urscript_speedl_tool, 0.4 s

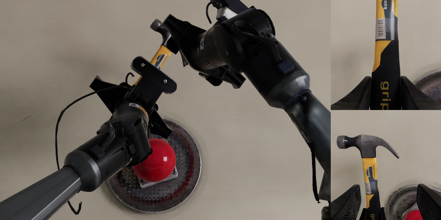R 46 671 329, -24 92 31, 77 38 -52, 61. L -60 749 284, -3 80 60, 80 38 -47, 30. Camera 877, 0 95 32, 100 0 0

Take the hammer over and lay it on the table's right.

speedl(in_tool([-0.001, -0.001, 0.000, 0.00, 0.00, 0.00]), a=5) # right
rq_move(96) # right
speedl(in_tool([0.013, 0.032, -0.012, -0.02, 0.06, 0.12]), a=5) # left
rq_move(255) # left
